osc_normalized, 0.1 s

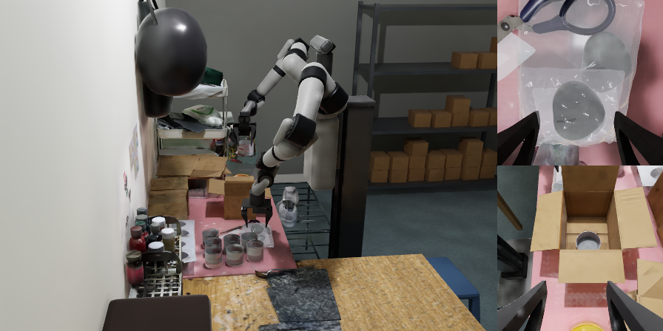R 246 -264 241, 6 76 -64, 100 -8 0, 50. L 244 137 56, 0 -5 -100, -99 11 -1, 65. Camera 453 1796 897, -10 -93 -34, -99 11 0

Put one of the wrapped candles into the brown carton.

[0.000, 0.000, 0.000, 0.000, 0.000, 0.000, -0.11, -0.003, -0.001, -0.013, 0.004, 0.003, 0.000, -0.43]
